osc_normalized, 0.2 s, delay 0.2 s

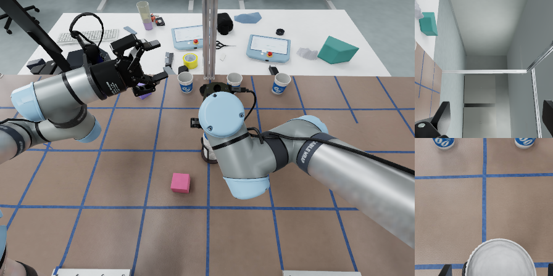R 541 -21 224, 50 0 -87, -1 -100 0, 87. L 605 115 428, 51 -86 0, 0 0 100, 88. Camera 201 0 734, 49 0 -87, 1 -100 0

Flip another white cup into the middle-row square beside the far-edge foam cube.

[-0.006, 0.000, -0.004, 0.000, 0.000, 0.000, -0.40, 0.000, 0.000, 0.000, 0.000, 0.000, 0.000, -1.00]
